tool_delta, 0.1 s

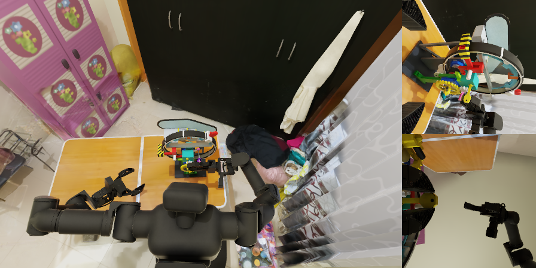R -48 1213 514, -100 -1 -3, 1 -100 1, 26. L -317 1196 448, 74 28 61, 64 0 -77, 105. Camera 1521, 2 85 52, 100 -2 0

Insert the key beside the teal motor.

R499499499501500500474 L500500500500500500499
